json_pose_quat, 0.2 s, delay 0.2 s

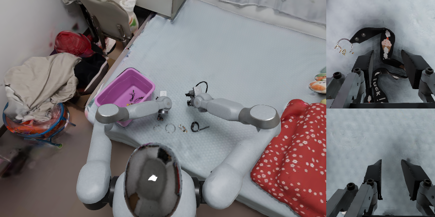R 587 -223 113, 41 8 -91, 23 -97 2, 28. L 581 -32 24, 34 -1 -94, -1 -100 1, 40. Camera -29 -13 1337, 42 -2 -91, 1 -100 2
{"right": {"position": [0.587, -0.223, 0.113], "rotation": [0.015, -0.970, -0.115, -0.215], "gripper": 0.028}, "left": {"position": [0.581, -0.032, 0.024], "rotation": [0.003, 0.985, -0.003, 0.172], "gripper": 0.040}}

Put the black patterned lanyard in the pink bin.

{"right": {"gripper": 0.029}, "left": {"position": [0.584, -0.031, 0.013], "rotation": [0.002, 0.985, -0.001, 0.172]}}
